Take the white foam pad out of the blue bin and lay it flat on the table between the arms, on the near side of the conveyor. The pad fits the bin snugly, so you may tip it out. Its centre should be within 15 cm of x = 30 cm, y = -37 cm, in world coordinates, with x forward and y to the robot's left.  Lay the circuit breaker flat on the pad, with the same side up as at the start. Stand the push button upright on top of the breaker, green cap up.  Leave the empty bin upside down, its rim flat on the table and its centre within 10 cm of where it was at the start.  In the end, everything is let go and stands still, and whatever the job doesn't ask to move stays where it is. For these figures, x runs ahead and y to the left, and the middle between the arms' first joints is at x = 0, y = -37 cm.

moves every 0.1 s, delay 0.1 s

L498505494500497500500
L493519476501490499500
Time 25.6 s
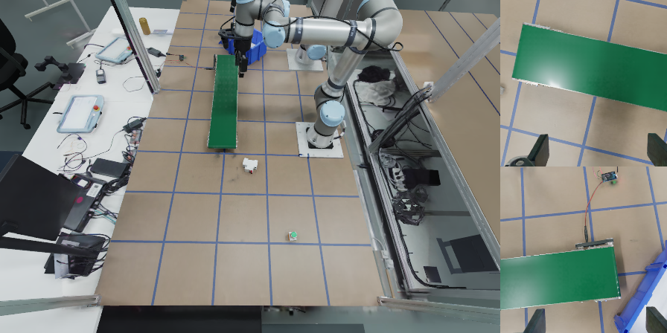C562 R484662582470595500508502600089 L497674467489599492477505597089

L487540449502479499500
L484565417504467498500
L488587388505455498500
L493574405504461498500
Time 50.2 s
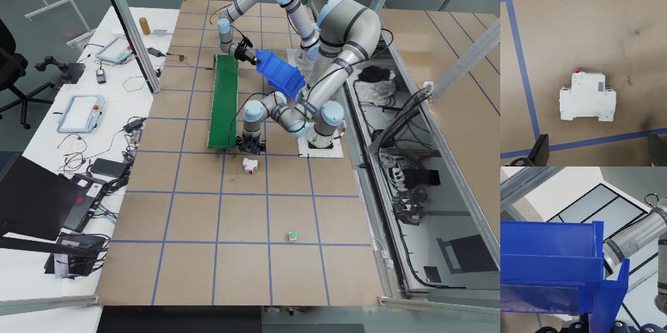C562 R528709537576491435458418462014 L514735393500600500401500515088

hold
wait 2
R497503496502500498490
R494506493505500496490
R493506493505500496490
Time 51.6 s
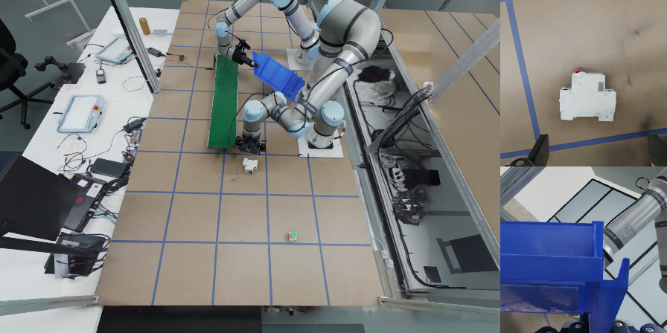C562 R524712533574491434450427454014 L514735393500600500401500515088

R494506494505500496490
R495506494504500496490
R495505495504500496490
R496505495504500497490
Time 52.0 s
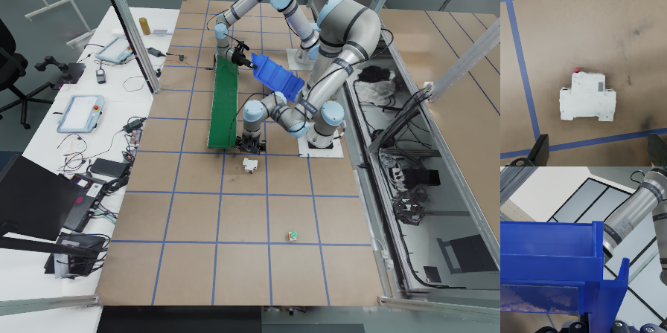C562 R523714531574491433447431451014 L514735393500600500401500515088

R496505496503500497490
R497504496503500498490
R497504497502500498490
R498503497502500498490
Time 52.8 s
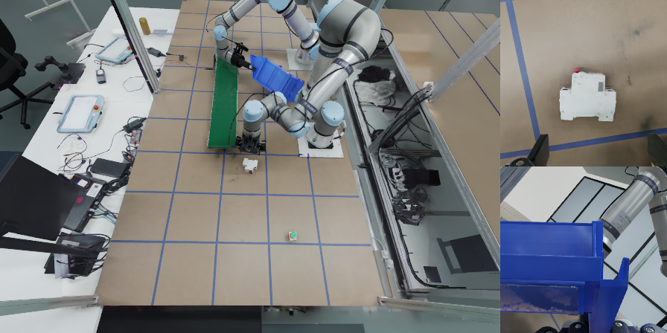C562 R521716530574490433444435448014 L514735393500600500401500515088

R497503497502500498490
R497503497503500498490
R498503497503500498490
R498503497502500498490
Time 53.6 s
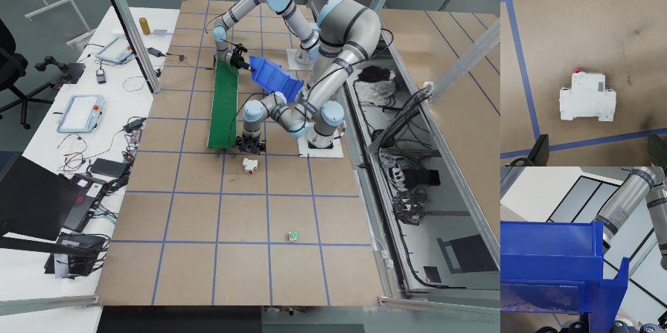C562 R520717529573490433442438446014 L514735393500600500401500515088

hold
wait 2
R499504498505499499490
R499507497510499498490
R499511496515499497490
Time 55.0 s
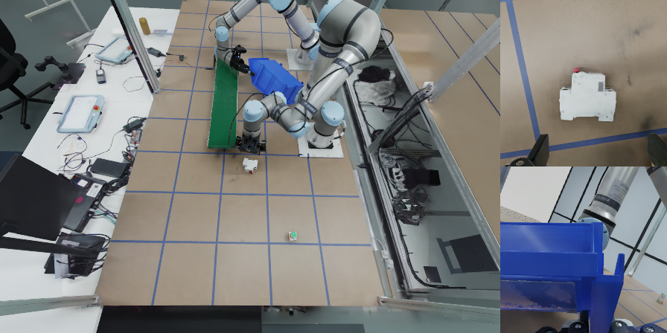C562 R520723527573500432438457434014 L514735393500600500401500515088

R500507502507501497490
R500507503507500497490
R500506503506500497490
R500505503505500497490
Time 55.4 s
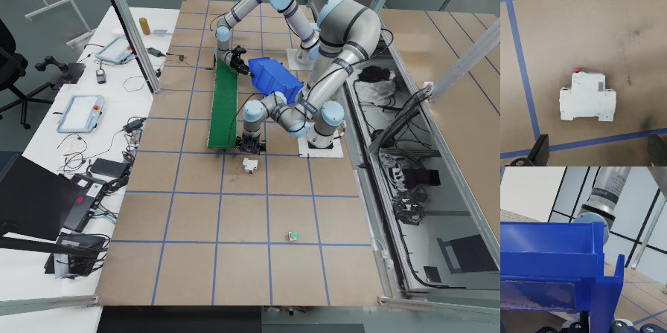C562 R520725527573502431437464432014 L514735393500600500401500515088

R500504502504500498490
R500504502504501498490
R500504502504501498490
R500504502504501498490
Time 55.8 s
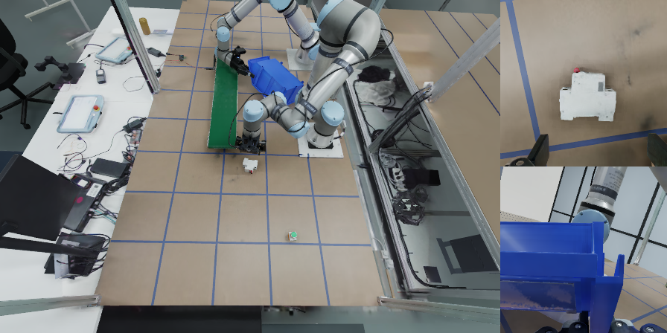C562 R520726528573503431435469430014 L514735393500600500401500515088

R500504502504500499490
R500504502503500499490
R500504502503500499490
R500503502503500499490
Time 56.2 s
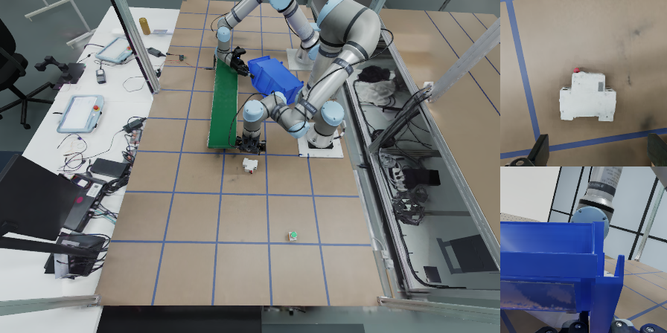C562 R520727528572504431435472430014 L514735393500600500401500515088

R500504502503500498490
R500504502504500498490
R500504502504501498490
R501504502503501499490
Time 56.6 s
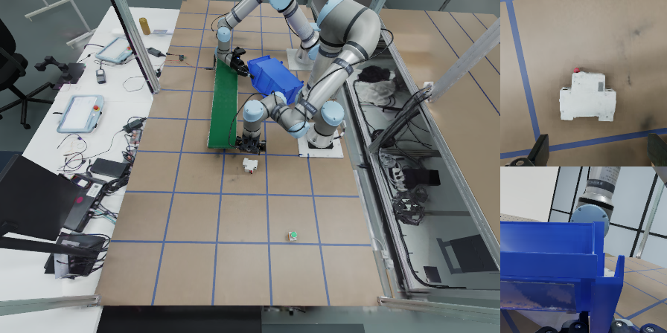C562 R520728528572505431434475429014 L514735393500600500401500515088

R501503502
hold
hold
hold
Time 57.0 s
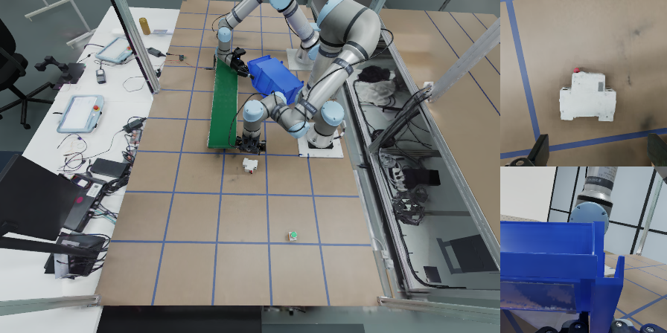C562 R520729528572505431434477429014 L514735393500600500401500515088

hold
hold
hold
hold
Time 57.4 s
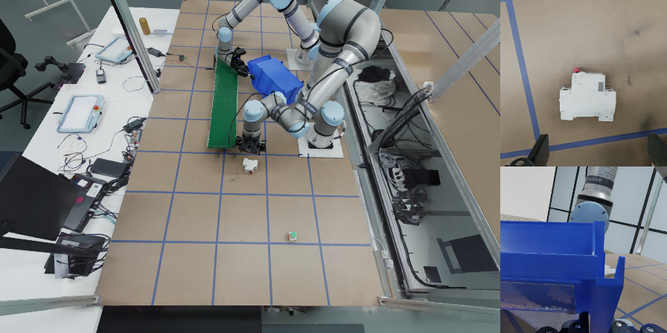C562 R520729529572506431434476429014 L514735393500600500401500515088

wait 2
R499494501
R498489502
R497485503
R496482504
R495481505
R494481507
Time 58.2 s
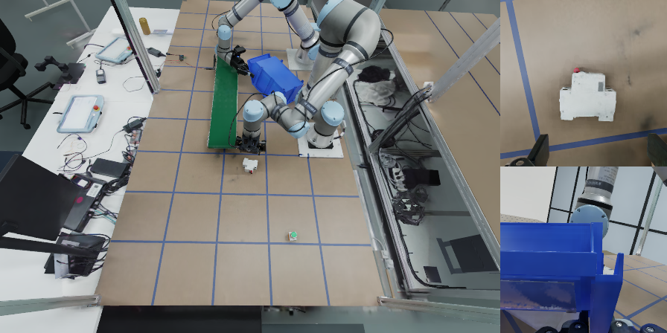C562 R520726529572506431434476429014 L514735393500600500401500515088

R492482509
R491483511
R490485512
R489486513
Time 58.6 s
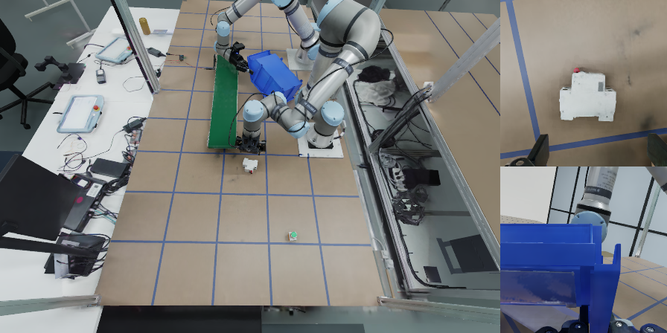C562 R518722531572506431434476429014 L514735393500600500401500515088

R489487514
R488487514
R491490511
R494493507
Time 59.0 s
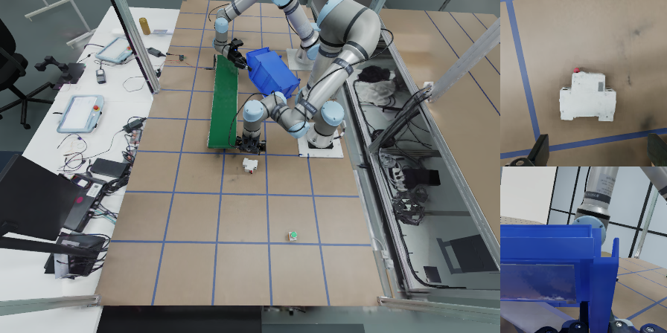C562 R515719535572506431434476429014 L514735393500600500401500515088

R496496504
R498498502
R499498501
hold
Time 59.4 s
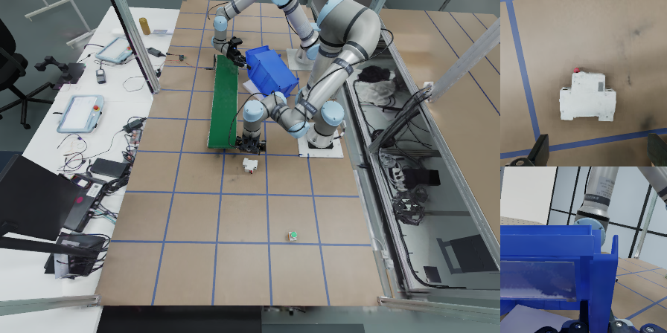C562 R514717536572506431434476429014 L514735393500600500401500515088

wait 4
R503497502497498502490
R507493504494497504490
R510489506491496506490
R512487508490495508490
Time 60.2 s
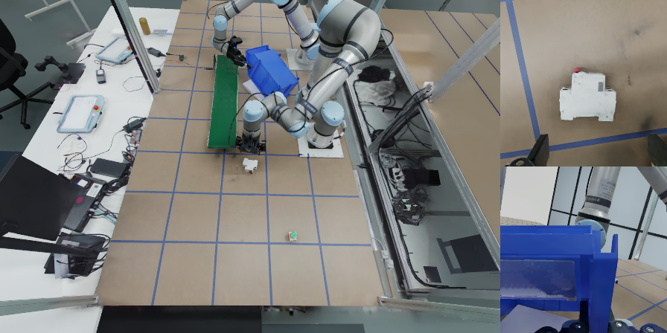C562 R515716537573505431435474429014 L514735393500600500401500515088

R514485509489495509490
R514485510488495509490
R515485510488495510490
R515484510487495510490
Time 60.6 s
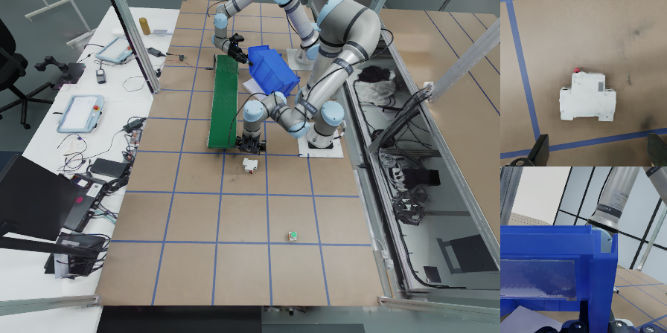C562 R517713539575504434440463429014 L514735393500600500401500515088

R515485511487495509490
R515485512487495509490
R515487513488496509490
R515488514488496509490
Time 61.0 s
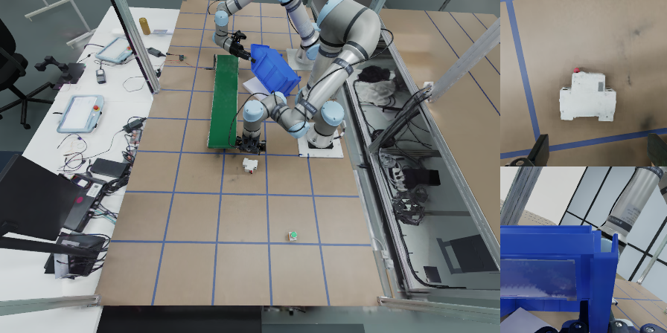C562 R521709541577504437446451431014 L514735393500600500401500515088

R515489515488497508490
R515490516488497508490
R514490516488497508490
R514490516489496508490
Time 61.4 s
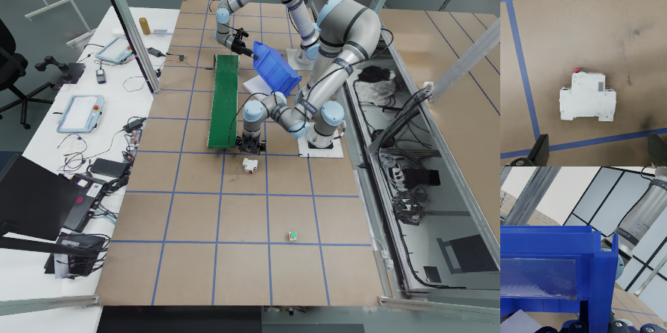C562 R524706545579503439452441435014 L514735393500600500401500515088

R514490516489496508490
R515490516489496508490
R514488515489497507490
R514487515490497507490
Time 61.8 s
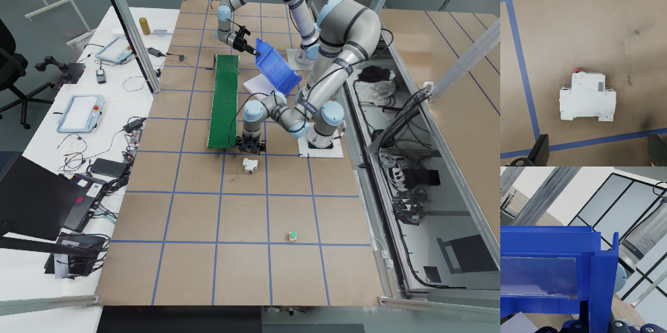C562 R528704548580503441458432440014 L514735393500600500401500515088

R513485514491498506490
R512484513492498506490
R511484513493498505490
R511483512493498505490
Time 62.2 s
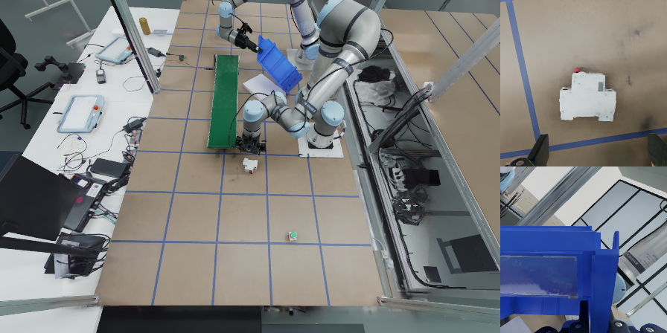C562 R530700552581503442463425445014 L514735393500600500401500515088

R510483512493498505490
R510483512493499505490
R510483512493499505490
R511482512494499504490
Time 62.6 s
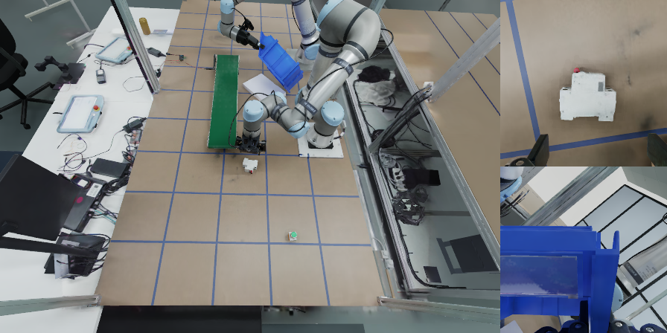C562 R533696555582503443468420449014 L514735393500600500401500515088

R511482512494499504490
R511482512494498504490
R510483512493498504490
R510483512493498505490
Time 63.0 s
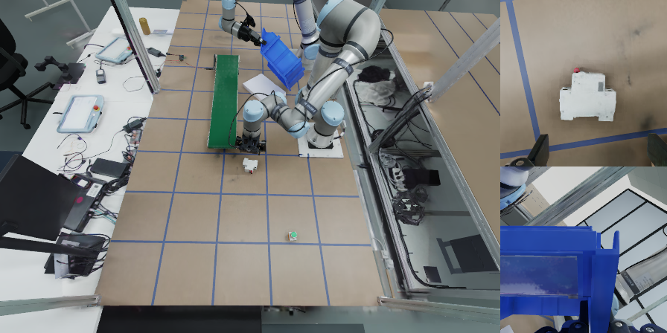C562 R535691558583503444471417453014 L514735393500600500401500515088

R508487509495499504490
R506491506496499502490
R504495504
R502498502
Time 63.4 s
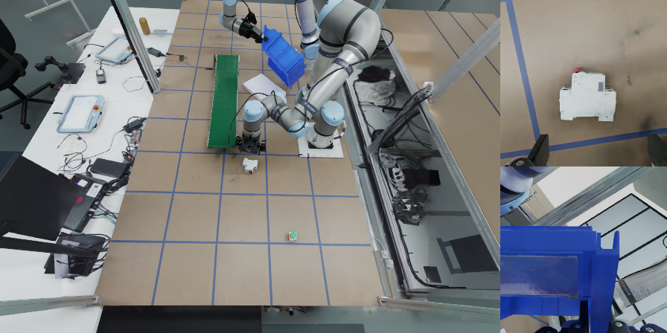C562 R537688560583504445474414456014 L514735393500600500401500515088

hold
hold
hold
hold
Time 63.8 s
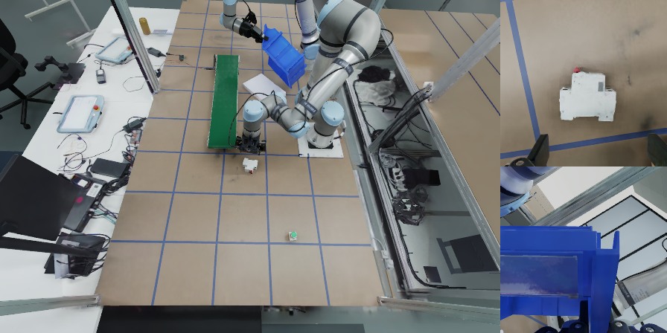C562 R537688560583503445474414457014 L514735393500600500401500515088

R496501504500501500490
R486502516500505500490
R471503536500510499490
R455505561500516499490
R442507588499523499490
R436509615499528498490
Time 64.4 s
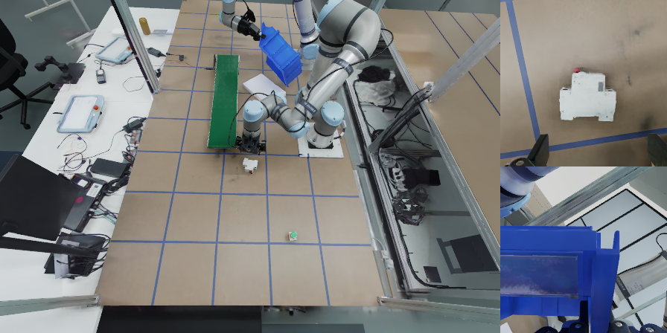C562 R532689568579502439471414459014 L514735393500600500401500515088

R449507596499523499490
R453509614499526499490
R460510631498529499490
R471509607498523499490
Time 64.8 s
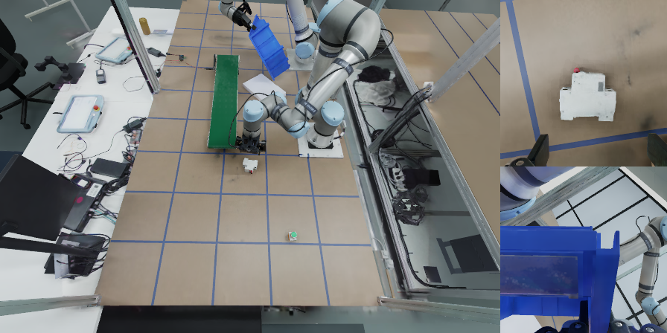C562 R518690593565501424462414467014 L514735393500600500401500515088

R478510625498526499490
R489511635498528499490
R495509610498523499490
R504510619498525499490
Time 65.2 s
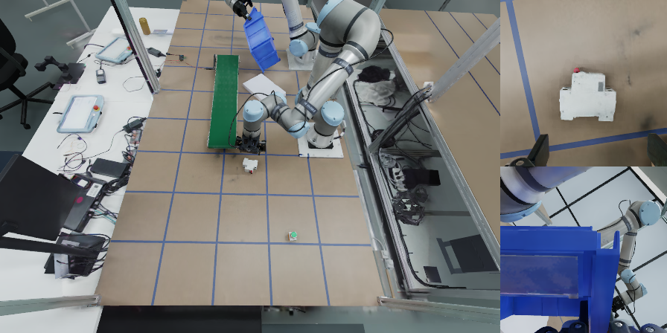C562 R511693626544499410454414479014 L514735393500600500401500515088

R513510618498525499490
R521510618498524499490
R524510607498522500490
R522508583499517500490
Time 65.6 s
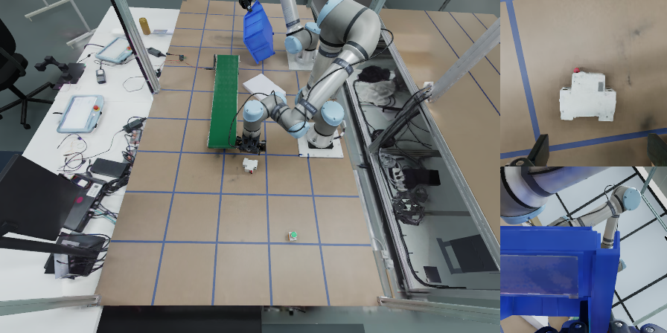C562 R514695650527497404451414489014 L514735393500600500401500515088

R516506555499512500490
R510504532500507500490
R505502517500504500490
R503501508
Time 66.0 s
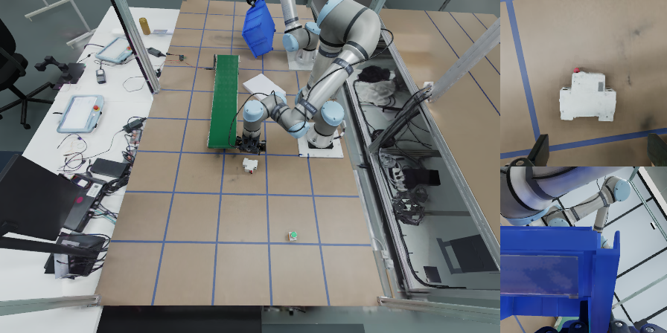C562 R518697666515496401450414496014 L514735393500600500401500515088

R501501504
R500500502
hold
hold
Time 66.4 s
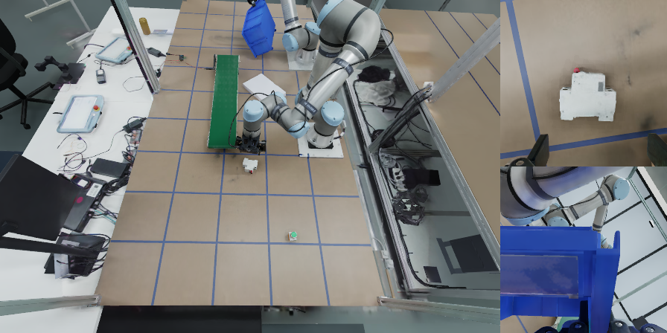C562 R519697667515496401450414496014 L514735393500600500401500515088

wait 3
R495504499500500497490
R490507500500500493490
R486510500500501491490
R483511500499501489490
R481512500499501488490
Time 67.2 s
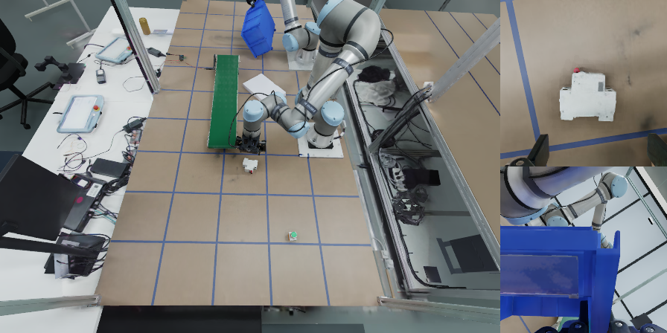C562 R517698668514496401446416496014 L514735393500600500401500515088

R480513500499501487490
R480513501500501487490
R480513501500502487490
R480513501500502487490
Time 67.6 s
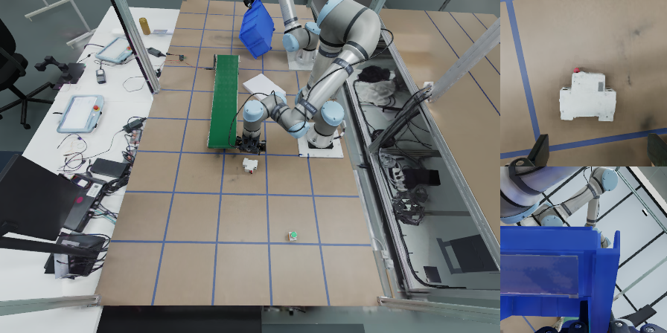C562 R511701668512494401437423497014 L514735393500600500401500515088

R480513501500502486490
R480514500500502486490
R480514500500502486490
R480514500500502486490
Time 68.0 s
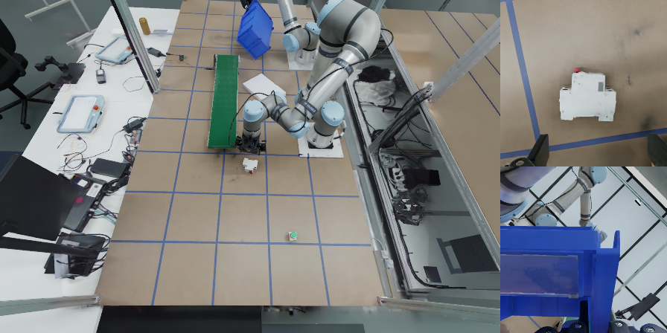C562 R507704668510492401429429498014 L514735393500600500401500515088

R479513500500502486490
R479513500500502486490
R479513501501502485490
R480513501501502485490
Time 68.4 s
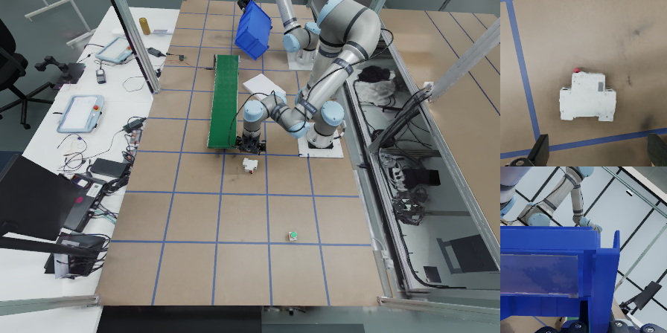C562 R502708668507491401421439500014 L514735393500600500401500515088

R480513501501502485490
R481514501500503485490
R481515502500503485490
R482516502500503485490
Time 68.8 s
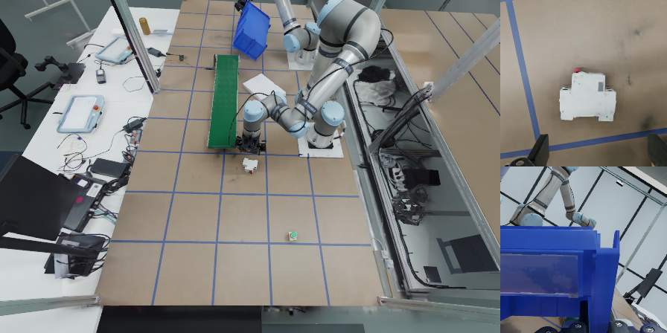C562 R497711668504491400414448501014 L514735393500600500401500515088

R482517503500503485490
R483518503500503485490
R483518504500503485490
R483518504500503485490
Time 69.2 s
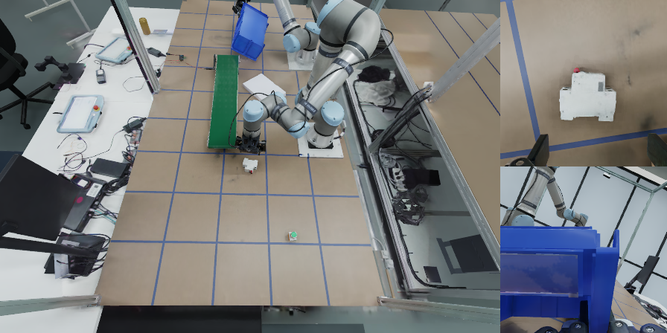C562 R493715669500491400408461503014 L514735393500600500401500515088

R484518504500503485490
R485519504499503485490
R486520505499503486490
R488521505499503486490
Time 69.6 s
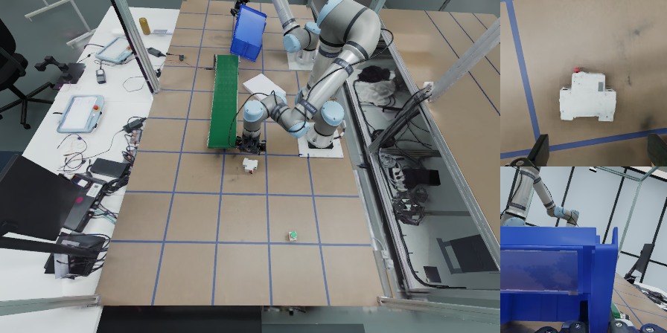C562 R489719670497491400404472506014 L514735393500600500401500515088

R489522505499503486490
R489522505499503486490
R490522506499504486490
R491522506500504487490
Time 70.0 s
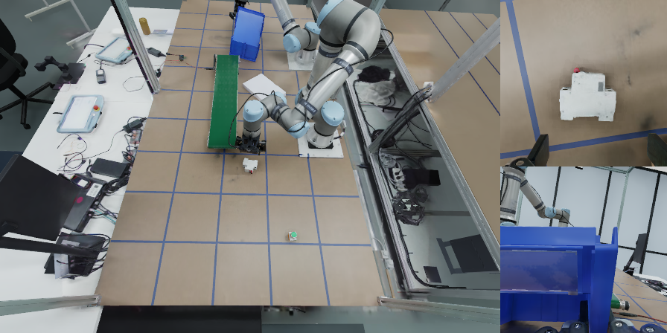C562 R486724671493490401402483508014 L514735393500600500401500515088

R491523506500503487490
R493524507503503489490
R496524507505502491490
R498525507507501494490
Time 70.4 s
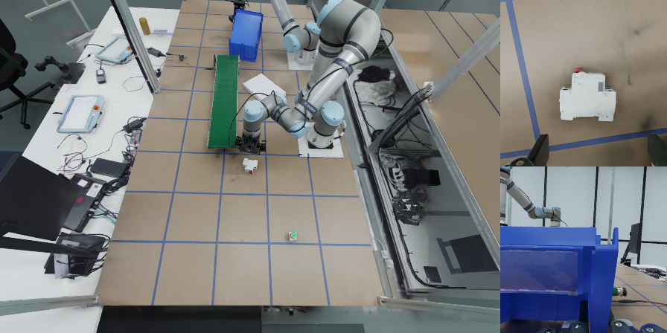C562 R484729672490492401401494511014 L514735393500600500401500515088

R499524507508501495490
R500519505507500497490
R500517505507500498490
R500515505507500498490
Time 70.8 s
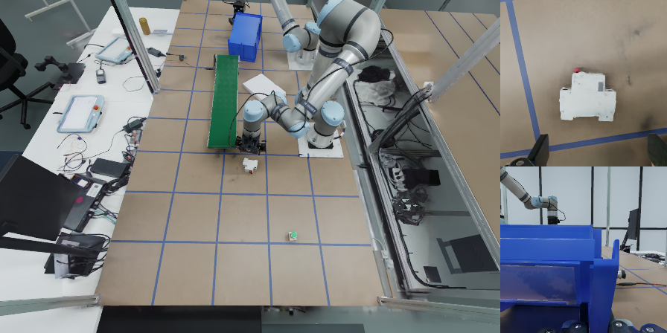C562 R484735674489498401401498511014 L514735393500600500401500515088

R500514504507500498490
R501514504507500498490
R501514504507500498490
R501513503506500499490
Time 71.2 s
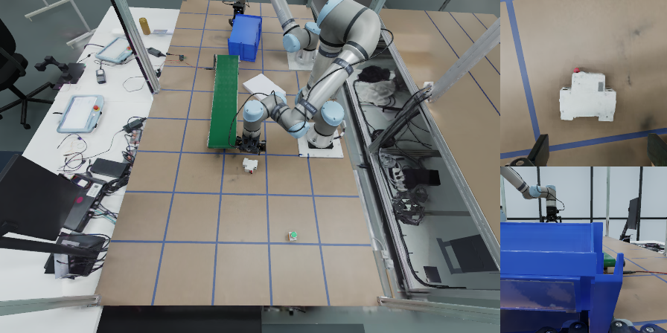C562 R484738675489503401401499511014 L514735393500600500401500515088

R501512503506500499490
R501511503505500499490
R501510503505500499490
R501509502505500499490
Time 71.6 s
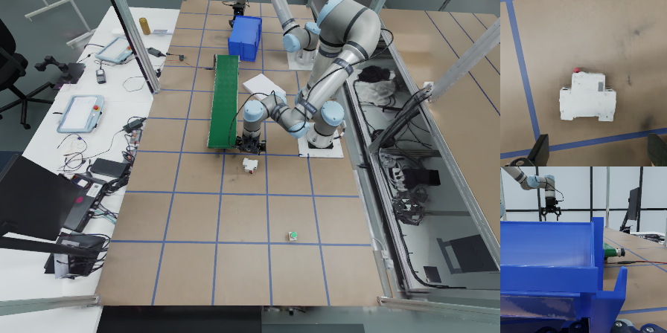C562 R484741676489508401401500511014 L514735393500600500401500515088

R501508502504500499490
R501507502504500500490
R501506502504500500490
R501505502503500500490
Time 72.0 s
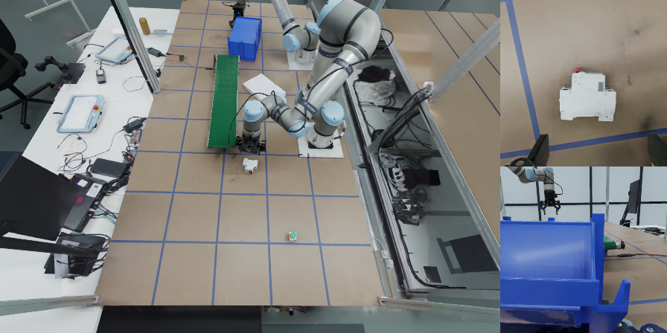C562 R484744676489511401401501512014 L514735393500600500401500515088

R501504501
R501504501503500500490
R501504501
R501504501
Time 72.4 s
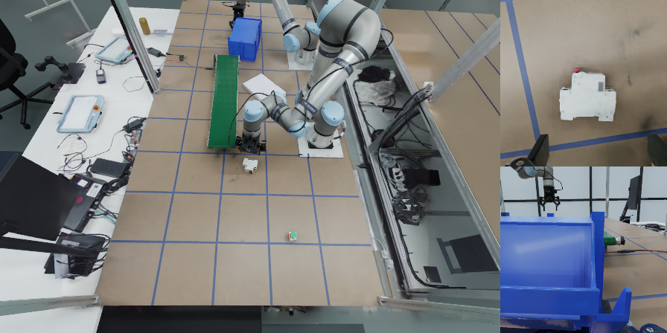C562 R484745676489513402401500512014 L514735393500600500401500515088

R501504501502499499490
R501504501502499499490
R501504501
R501504501503499500490
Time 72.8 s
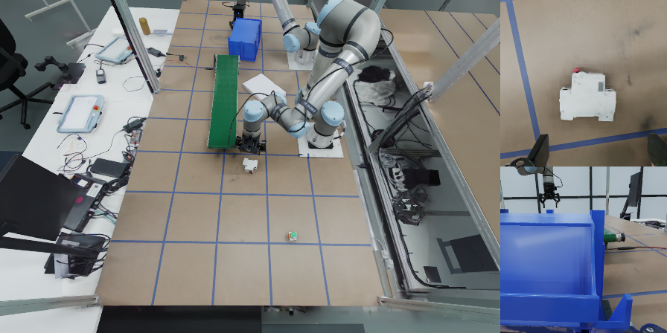C562 R484746677489515402401501511014 L514735393500600500401500515088

R501504501
R501504501
R501503501503500500490
R501503501
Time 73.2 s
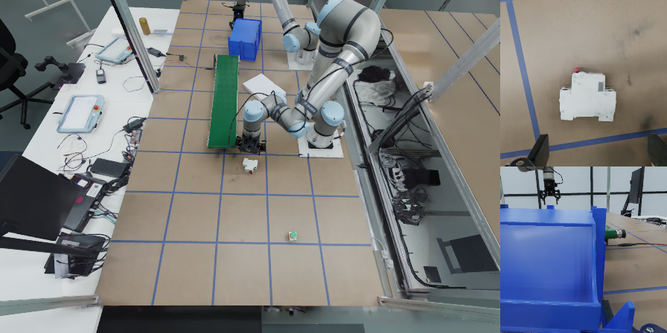C562 R484747677489516402401501511014 L514735393500600500401500515088

hold
hold
hold
hold
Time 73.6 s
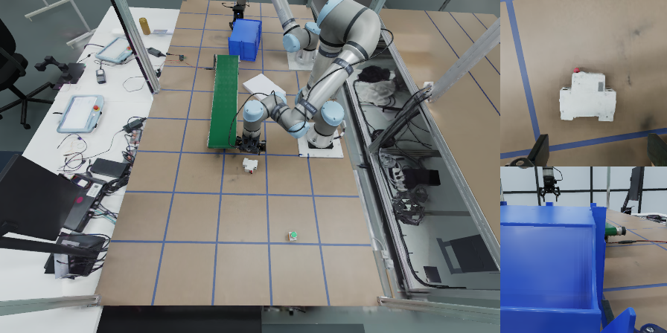C562 R484748677489518402401501511014 L514735393500600500401500515088

hold
hold
hold
hold
